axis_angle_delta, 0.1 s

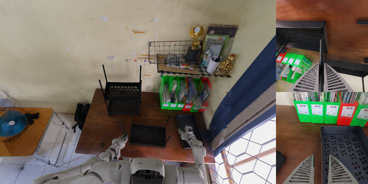R 497 -367 92, 70 8 -71, 11 -99 0, 39. L 353 160 191, 75 -30 -59, 19 95 -23, 10. Camera -103 43 1389, 62 3 -78, 7 -100 2

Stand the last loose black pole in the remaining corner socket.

right position: 0.0 0.0 0.0; gripper: 4.0
left position: -1.5 -2.2 -0.4; rotation: 0.63 -0.33 -0.70 15.5; gripper: 0.0
